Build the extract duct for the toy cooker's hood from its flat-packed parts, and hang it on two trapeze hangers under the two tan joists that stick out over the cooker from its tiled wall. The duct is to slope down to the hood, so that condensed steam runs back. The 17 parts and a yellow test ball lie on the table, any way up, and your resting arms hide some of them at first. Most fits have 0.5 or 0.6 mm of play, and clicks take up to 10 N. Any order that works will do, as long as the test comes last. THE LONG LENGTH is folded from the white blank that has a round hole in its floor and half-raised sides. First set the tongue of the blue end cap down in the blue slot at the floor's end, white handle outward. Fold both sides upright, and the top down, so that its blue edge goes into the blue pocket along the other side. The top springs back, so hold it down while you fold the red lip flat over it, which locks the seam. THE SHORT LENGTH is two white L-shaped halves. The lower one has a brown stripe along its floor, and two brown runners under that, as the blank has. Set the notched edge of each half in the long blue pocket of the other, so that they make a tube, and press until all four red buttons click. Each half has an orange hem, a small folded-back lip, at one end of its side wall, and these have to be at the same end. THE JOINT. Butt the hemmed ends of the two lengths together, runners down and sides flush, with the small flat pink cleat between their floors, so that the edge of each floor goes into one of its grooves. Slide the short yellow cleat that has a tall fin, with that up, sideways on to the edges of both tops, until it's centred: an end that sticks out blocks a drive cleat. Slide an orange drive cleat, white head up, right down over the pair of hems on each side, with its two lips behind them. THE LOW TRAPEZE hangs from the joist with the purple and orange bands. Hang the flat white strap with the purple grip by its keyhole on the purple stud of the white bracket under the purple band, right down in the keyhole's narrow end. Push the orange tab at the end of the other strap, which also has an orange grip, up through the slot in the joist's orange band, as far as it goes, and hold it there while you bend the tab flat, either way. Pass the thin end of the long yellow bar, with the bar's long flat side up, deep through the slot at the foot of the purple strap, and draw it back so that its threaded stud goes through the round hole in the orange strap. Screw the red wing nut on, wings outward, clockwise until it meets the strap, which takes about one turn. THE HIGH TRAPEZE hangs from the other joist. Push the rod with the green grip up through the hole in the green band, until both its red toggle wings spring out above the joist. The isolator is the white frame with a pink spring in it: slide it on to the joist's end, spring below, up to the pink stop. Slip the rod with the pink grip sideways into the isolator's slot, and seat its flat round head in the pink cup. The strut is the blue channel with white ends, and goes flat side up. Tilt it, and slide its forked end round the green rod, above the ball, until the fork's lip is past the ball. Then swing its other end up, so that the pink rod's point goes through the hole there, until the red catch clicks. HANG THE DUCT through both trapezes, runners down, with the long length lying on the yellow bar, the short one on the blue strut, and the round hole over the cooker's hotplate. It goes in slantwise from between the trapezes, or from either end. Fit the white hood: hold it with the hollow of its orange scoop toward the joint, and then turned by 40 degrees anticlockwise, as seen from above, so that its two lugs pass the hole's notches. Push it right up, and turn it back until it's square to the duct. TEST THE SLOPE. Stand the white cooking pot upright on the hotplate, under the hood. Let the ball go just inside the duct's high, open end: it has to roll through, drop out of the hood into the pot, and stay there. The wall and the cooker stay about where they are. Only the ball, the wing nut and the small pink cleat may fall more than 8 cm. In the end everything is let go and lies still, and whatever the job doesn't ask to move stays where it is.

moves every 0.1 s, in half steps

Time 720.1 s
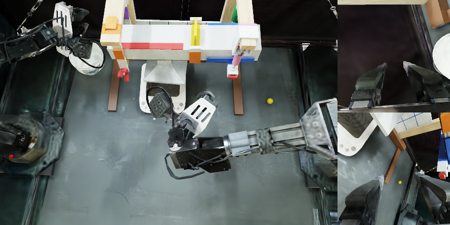C569 R525665321531556576548421538060 L436663390544549575470587461033

R549530471460496479500 L467552481490498540500
R533522480474498488500 L477536483490498525500
R518514493488502495500 L489520488494500511500
R507510499 L496512493
R504508502 L499508496
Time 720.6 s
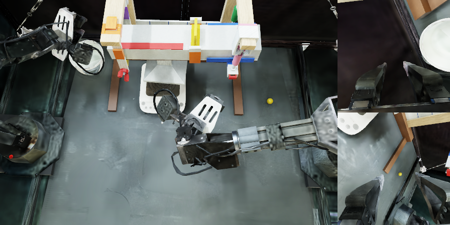C569 R530667318534565568542425550060 L433668388536557573459581457033

R503508503 L499508496
R503508503 L499508496
R503506503 L499508496
R501506502 L500504497
R501506502 L500504497
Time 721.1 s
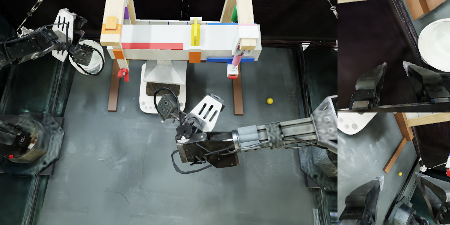C569 R530667318535565568543425550060 L433668388536558573459580457033

R500506500
R500506500
R500506500
R503506500
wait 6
R499496487490492498500 L476498484500490494500
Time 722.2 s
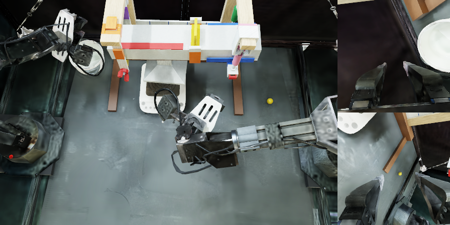C569 R530668318535565567541425551060 L433669387536558573459580456033

R499490474479484497500 L448496468498478489500
R500486473477484498500 L446494468497476487500
R500476466474484501500 L444510464494480502500
R500474460470480499500 L444528454490484516500
R501476467477484501500 L457526463493490517500
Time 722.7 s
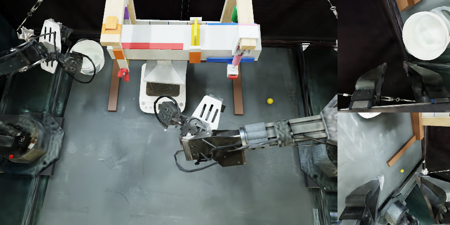C569 R531668313532575558531434568060 L422671379526561574466578448033

R500476463476480503500 L472530468491500523500
R502476453469476501500 L476536473488506532500
R505472445464472502500 L484540472486510536500
R507472444463470503500 L487538476485512537500
R510472441463470503500 L490536479485514537500
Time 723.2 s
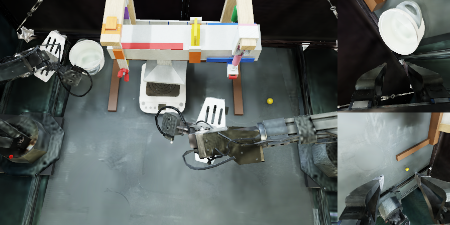C569 R532665304525587544515452586060 L418678372515573567445562445033

R508474440464470505500 L493530482486514536500
R513476439464470505500 L497522487486516533500
R516476436464470505500 L499518490488518535500
R520476435463470503500 L501516492488518535500
R523478435461470504500 L501514492488518535500
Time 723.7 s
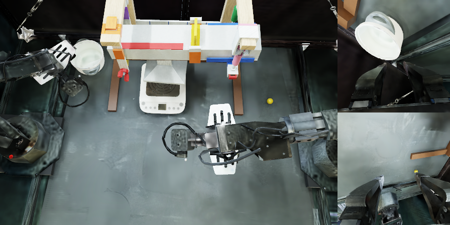C569 R536661292518596523495477597060 L416684368502582557423538448033

R524480434461472504500 L502512493489520533500
R529482433461474504500 L502510493489520533500
R533482434460474506500 L502510493489520533500
R536484432457476506500 L503508495489520533500
R542486432456478504500 L503502500493514522500
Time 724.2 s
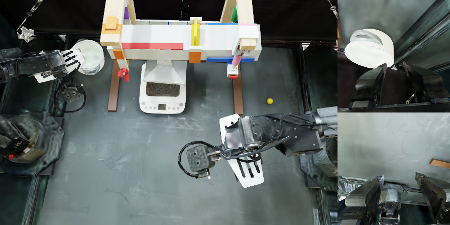C569 R543659279515599497476506597060 L416688365490586550410513459033

R544490432456482501500 L503498503498506510500
R549492434455486500500 L501496504
R550494435453490501500 L501494507
R551496437452494497500 L501494507
R552496438451498495500 L501494507
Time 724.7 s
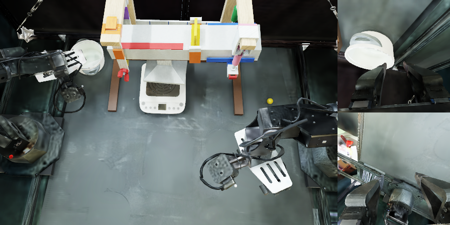C569 R555659266519592467469538587060 L417688365489586549409511461033

R552500441452504491500 L500496506
R551498445452508491500
R545500451454512490500
R540500457455516488500
R534498463458520486500
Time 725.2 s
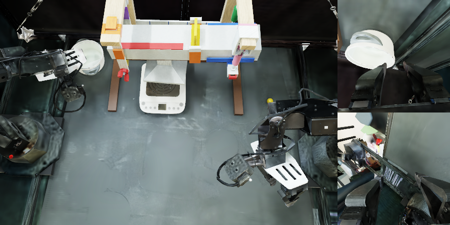C569 R566661257522575438482566573060 L417688365489586549409510461033

R531498465458520486500
R523494469460522487500
R520494472460524487500
R513492478461526489500
R508490482461528489500
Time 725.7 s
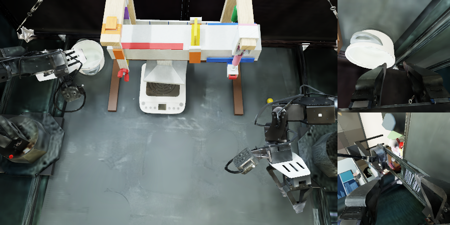C569 R571661252516553417503584554060 L417688365489586550409510461033

R501490489461530492500
R496488493462530493500
R487488498464532495500
R484490503463534497500
R478490511466536500500
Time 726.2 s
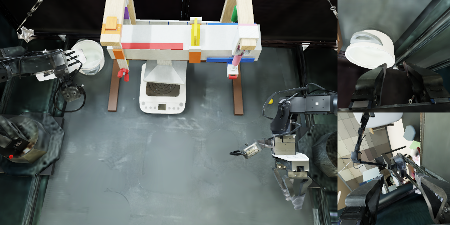C569 R570660252497531405517594530060 L417688365489586550409510461033

R473488515467538502500
R469488525470538508500
R465488530472540511500
R463490537476540515500
R463490543479540518500
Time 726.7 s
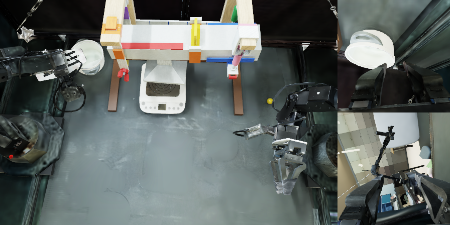C569 R564658259468513406516598508060 L417688365488586550409510461033

R463490548483540520500
R462492554489542520500
R463492558494542524500
R463494561498540525500
R467494563502538527500
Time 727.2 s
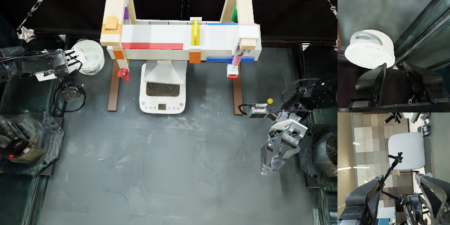C569 R556657271441502420499600503060 L417688365488586550409510461033

R470494566504538526500
R474496568508538525500
R477496568511538525500
R478496569514536525500
R481498570517536525500
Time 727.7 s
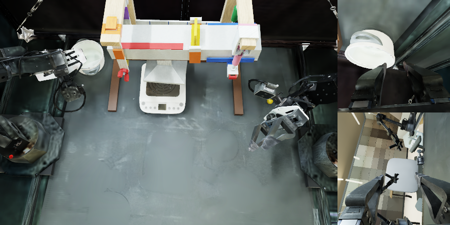C569 R551656286422495438482597516060 L417688365489586550409510461033

R484498573520534523500
R486498573521534521500
R489498573524534522500
R489498573526534520500
R492498573527532519500
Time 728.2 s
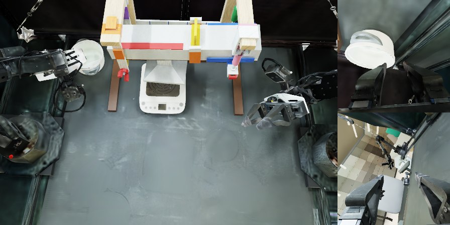C569 R549655299411492455474589537060 L417688365489586550409510461033

R495498573529532518500
R498496576530530516500
R498496576532530515500
R500494577533530514500
R502494575535530512500
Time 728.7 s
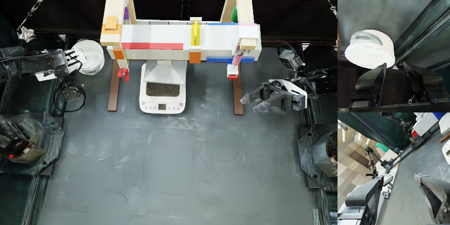C569 R549655315404491475476572565060 L417688365489586550409510461033

R505494575536530511500
R506494574536528511500
R509494574535528510500
R512494575536528508500
R512492569535526507500
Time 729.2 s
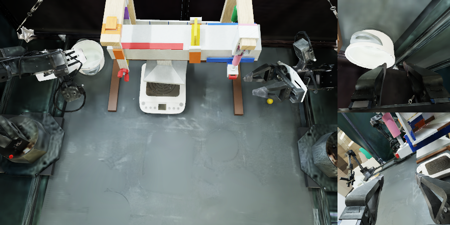C569 R552654329401489492487550586060 L417688365489586550409510461033

R511494562531524505500
R509494550524520503500
R508492543518514503500
R510490536514512504500
R509490532511510504500
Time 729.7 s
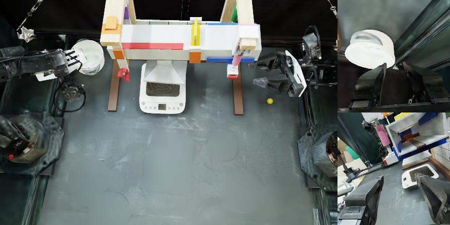C569 R554653337401489501497536593060 L417688365489586550409510461033

R508492527510508502500
R507490526508506503500
R507490526510506502500
R507490523510506502500
R506492519507506502500
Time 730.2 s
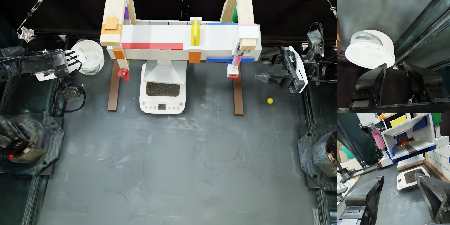C569 R556653341401489504500532595060 L417688365489586550409510461033

R502492514505504503500
R501494510
R499494508
R501492510
R499494508
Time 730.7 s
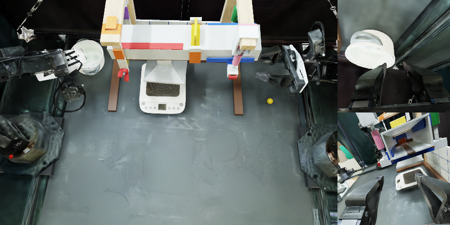C569 R556652342401488504501530595060 L417688365489586550409510461033

R499494508
R500498506
hold
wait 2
L498508507498498501500
L493520517
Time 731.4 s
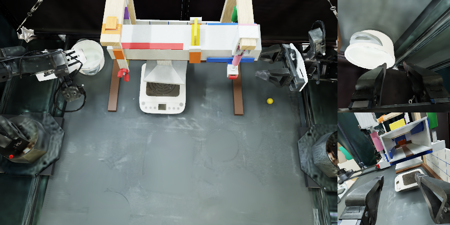C569 R556652342401487505501530596060 L417688366488586549409510461033

L491524523500494500500
L491526526500492500500
L494524524
L497522518
L498518515
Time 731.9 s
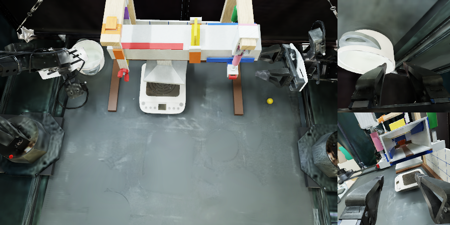C569 R556652342401487505501530596060 L415694370486587548410509458033

L497510508
L497508508
L499510508
L495514510
L496514511
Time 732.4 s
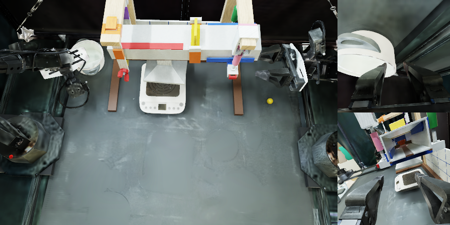C569 R556652342401487505501530596060 L415697372486586548410509458033

L497510508
L498504504
hold
hold
hold
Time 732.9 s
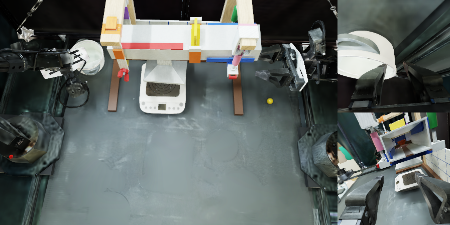C569 R556652342401487505501530596060 L415698373486586548410509458033

L498500501502498499475
L498502501502500499475
L498500501500500500487
hold
L495502497
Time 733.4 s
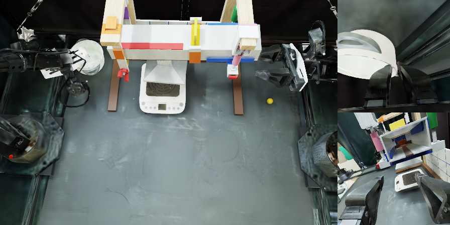C569 R556652342401487505501530596060 L415697373486586549410510457008

hold
hold
L499500498500500500491
L499502498500500500491
hold
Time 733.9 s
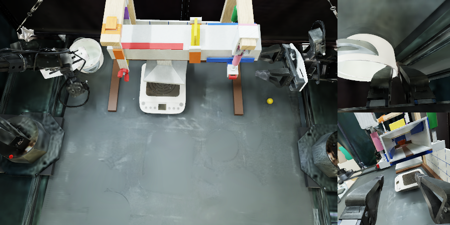C569 R556652342401487505501530596060 L414698373486586549410510457004

hold
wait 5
R502496475502498485500 L502472499
R505490451504496468500 L500446497
R506490431506494458500 L514434483502498499496
R509496426505494454500 L529440464502494496496
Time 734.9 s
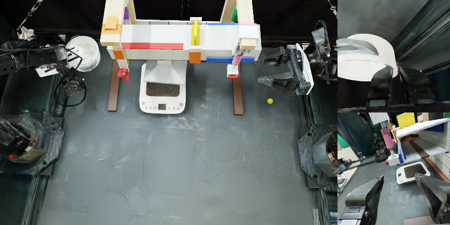C569 R557649335400505502504526596060 L414691370484587547411508456004

R507498435504496459500 L542458445500496497496
R507502441504496465500 L547474435503494497496
R505504448504496468500 L545484429502494499496
R504502449504494468500 L542488426500496500496
R503500452504494468500 L539490426500494500496
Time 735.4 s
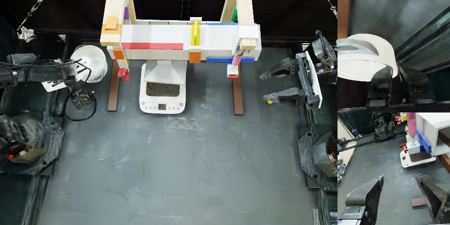C569 R559648322405531499507523597060 L423687355483587547414509450004

R504494456505496469500 L538492425500494500496
R504492459506496471500 L542490426500494500496
R504490459506496471500 L548488427500494500496
R504490459506496471500 L552486431500494500496
R503488458508496469500 L557488432500494500496
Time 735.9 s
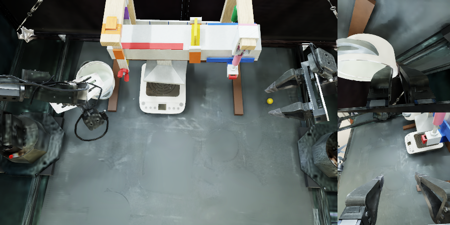C569 R560647311415553497508519598060 L431685339479586546417509445004

R503488458506494468500 L560488435499494498496
R501486462508494472500 L555490441
R503484460509496468500 L558488444499494498496
R503482452511496464500 L565488444499494498496
R498484464510494475500 L548492461
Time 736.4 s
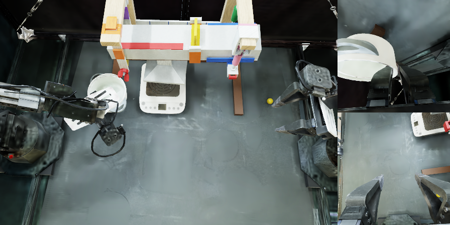C569 R562646300432573496508514599060 L442684327476587544420508441004

R498484464510492475500 L549492462502496499496
R503484460508496467500 L554490461502494499496
R501482441510492460500 L567488449500494497496
R500480436511490458500 L573488444499494498497
R497486463509492474500 L551490461
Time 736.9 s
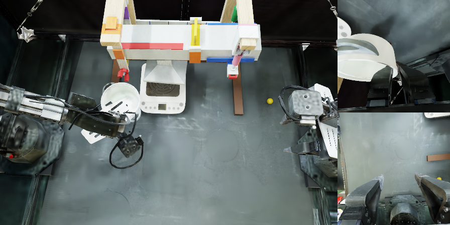C569 R564643288455589496506507600060 L453683318474586543423508437004

R497486469507496478500 L554488461500496497496
R495486464506498473500 L562486459499494496496
R496486459505494475500 L561486460
R496484453506494473500 L570488471499496496497
R498482452508496469500 L581488483
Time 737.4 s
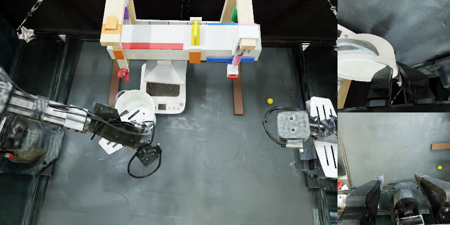C569 R566641279476597499505503600060 L465683312472586542425508434004

R496486459506496476500 L566488490500496497497
R493492477504496489500 L559488507
R490494495 L562488526
R489496499 L564488537
R487496501 L561486543
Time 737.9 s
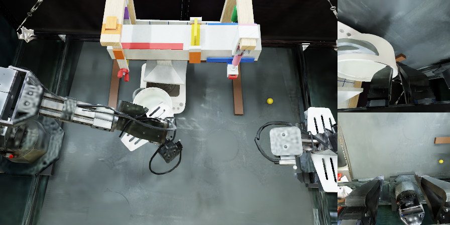C569 R567640275485599500503501600060 L478683315471586541426507433004

R489496499 L550486542
R489496499 L540488542
R492498499 L524492543503502497497
R494498500 L515492545505502496497
R497496500 L513490542503502495497
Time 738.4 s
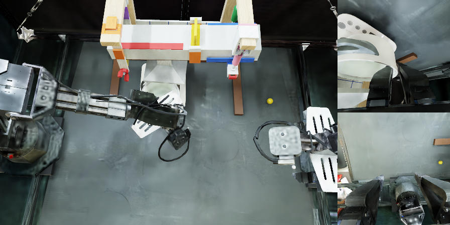C569 R565640275484599500503500600060 L483684324470586542426508433004

L510490536
L508492530503502497496
L506490519
L507490515
L507488515
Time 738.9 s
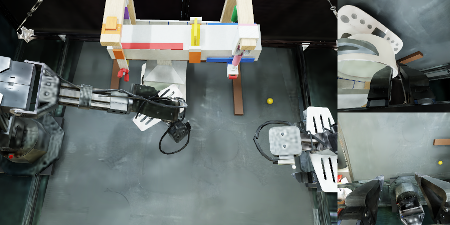C569 R565640275484599500503500600060 L483685329470585543426509433004

L506490519
L507490520502500496497
L507490520
L505488515
L505486509
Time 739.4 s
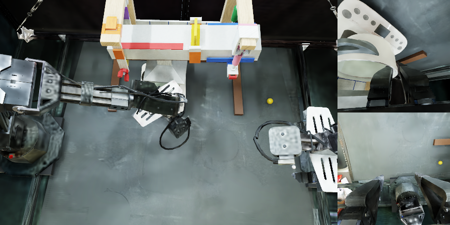C569 R565640275484599500503500600060 L483686333470585544427509432004

L507486505
L505486503
L507486502
L507488502
L507488502
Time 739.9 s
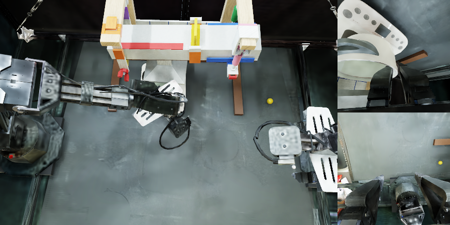C569 R565640275484599500503500600060 L483686333471585544426509433004

L504488502
L504490499
L503492500
L501494502
L501496502
